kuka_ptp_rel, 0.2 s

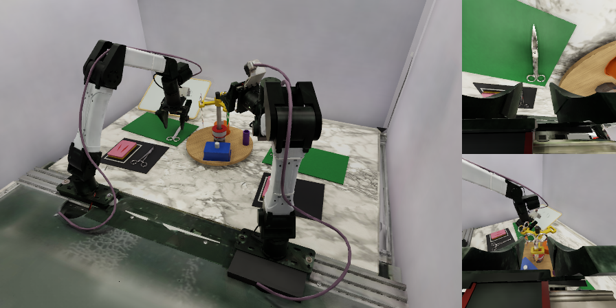R joints 23 87 39 59 -36 6, 351 -43 259, 50 85 16, 86 -51 0, 54. L joints -12 121 96 -56 -4 -22, 401 220 60, 16 4 -99, 18 -98 -1, 65. Camera -473 -370 673, 75 29 -59, 37 -93 0

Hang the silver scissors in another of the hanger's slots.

R: PTP_REL {A1 -0.14, A2 1.78, A3 -1.51, A4 2.86, A5 -0.12, A6 0.06}
R: GRIP(12.4)
L: GRIP(66.1)
